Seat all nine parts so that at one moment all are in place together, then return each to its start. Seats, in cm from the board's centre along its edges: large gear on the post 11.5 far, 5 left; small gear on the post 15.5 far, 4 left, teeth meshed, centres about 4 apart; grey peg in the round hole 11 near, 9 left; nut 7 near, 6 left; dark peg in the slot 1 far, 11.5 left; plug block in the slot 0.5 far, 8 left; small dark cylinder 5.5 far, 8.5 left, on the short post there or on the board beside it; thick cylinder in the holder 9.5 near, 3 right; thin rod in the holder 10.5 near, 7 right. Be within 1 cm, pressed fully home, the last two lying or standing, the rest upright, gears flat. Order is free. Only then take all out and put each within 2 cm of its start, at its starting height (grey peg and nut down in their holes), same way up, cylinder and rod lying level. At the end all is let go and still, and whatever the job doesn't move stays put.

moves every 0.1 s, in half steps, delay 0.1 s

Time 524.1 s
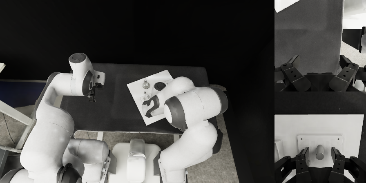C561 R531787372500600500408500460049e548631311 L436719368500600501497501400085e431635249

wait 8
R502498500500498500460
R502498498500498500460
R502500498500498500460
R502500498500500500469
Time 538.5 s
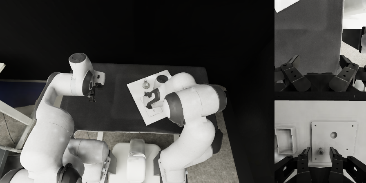C561 R536786383501600499409500459042e548633315 L436719368500600501497501400085e431635249

R494510508
R492510508
R492510508
R492510508
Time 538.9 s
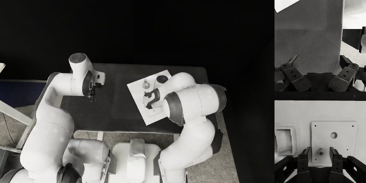C561 R535786383501600499409500459042e548633316 L436719368500600501497501400085e431635249

R494510506
R498508504
R500504504
R502500504
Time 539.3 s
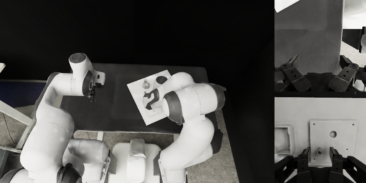C561 R535787384500600500409500459042e548634317 L436719368500600501497501400085e431635249

R500498504
R500496502
hold
hold
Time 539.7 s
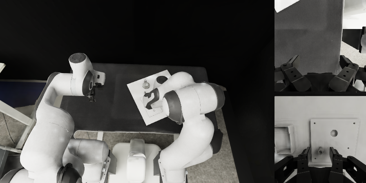C561 R535787384500600500408500460042e548634317 L436719368500600501497501400085e431635249

hold
R500498498500498500460
R500498498500498500460
R500498498500498500460
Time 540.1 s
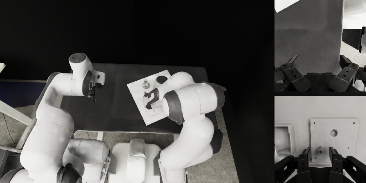C561 R535787384500600500408500460018e548634317 L436719368500600501497501400085e431635249

R500498498500498500476
R500498498500500500489
R500498498500500500488
R502498498500500500488
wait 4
R502480498
R502462500
R502426502
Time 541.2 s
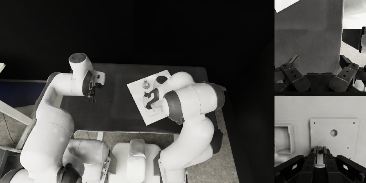C561 R535787384500600500408500460012e548633315 L436719368500600501497501400085e431635249

R504394506
R520386533
R537392558
R560426593
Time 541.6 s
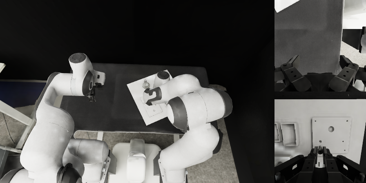C561 R535773387498600500408499461012e551630308 L436719368500600501497501400085e431635249

R580464621
R590494640498496496490
R591514652496496496490
R587536658496496496490
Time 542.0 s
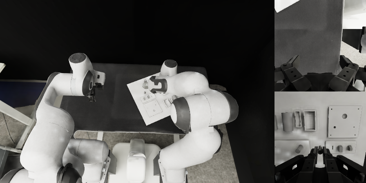C561 R546764404498600502408500460012e553631310 L436719368500600501497501400085e431635249

R581550663496498496490
R569574647496498496490
R560590629
R540588592
